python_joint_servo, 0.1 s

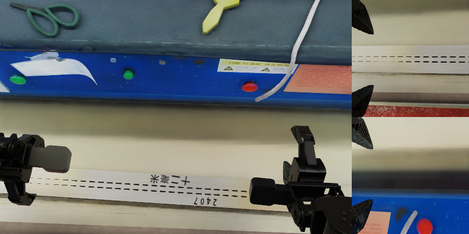R joints -24 -67 72 -131 13 62 -3, 429 -283 141, 77 0 -64, 64 -1 77, 94. L joints -63 73 -96 -123 1 50 -52, 330 327 106, 0 0 -100, -100 3 0, 94. Camera 167 -14 950, 37 1 -93, 3 -100 0
right.servo_j([-0.420, -1.168, 1.254, -2.292, 0.232, 1.081, -0.045])
right.gripper.move(0.094)
left.servo_j([-1.108, 1.270, -1.672, -2.149, 0.018, 0.864, -0.910])
left.gripper.move(0.094)

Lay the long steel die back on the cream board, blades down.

finish()
